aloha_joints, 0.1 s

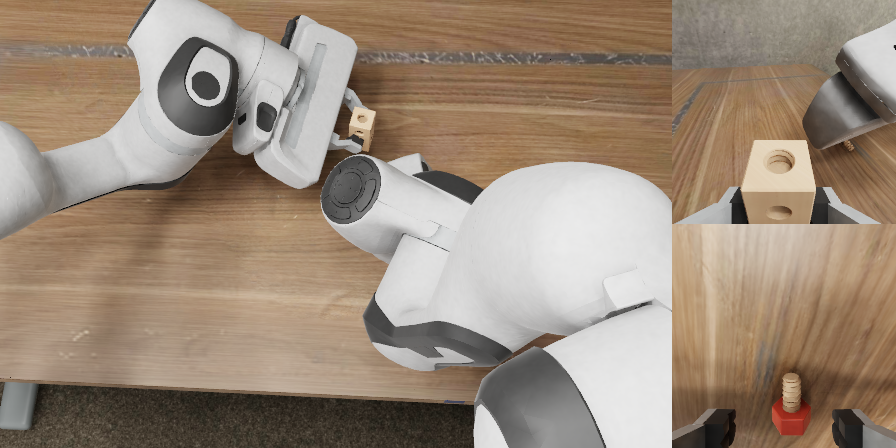R joints 18 30 0 -129 -48 144 5, 482 -139 36, 7 -45 -89, 98 18 -2, 56. L joints 36 77 -62 -92 4 132 146, 626 -26 97, -22 -83 -51, -97 26 0, 27. Camera 152 -1 1013, 36 0 -93, 0 -100 0
[0.623, 1.348, -1.086, -1.609, 0.066, 2.306, 2.551, 0.34, 0.314, 0.518, -0.008, -2.252, -0.841, 2.508, 0.094, 0.72]

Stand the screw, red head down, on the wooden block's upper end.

[0.623, 1.348, -1.086, -1.609, 0.066, 2.306, 2.551, 0.21, 0.329, 0.564, -0.037, -2.231, -0.891, 2.542, 0.147, 0.71]
